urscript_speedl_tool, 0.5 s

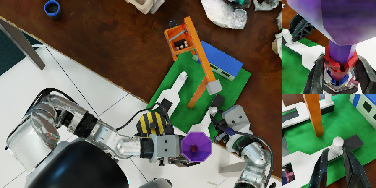R 197 930 168, -44 51 74, 86 0 51, 18. L 125 920 78, 96 26 0, 0 1 -100, 40. Camera 987, 0 97 24, 100 0 0

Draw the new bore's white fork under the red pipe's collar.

speedl(in_tool([-0.007, -0.031, -0.011, 0.12, 0.00, -0.07]), a=5) # right
rq_move(135) # right
speedl(in_tool([-0.006, 0.001, 0.002, -0.01, 0.00, 0.00]), a=5) # left
rq_move(255) # left
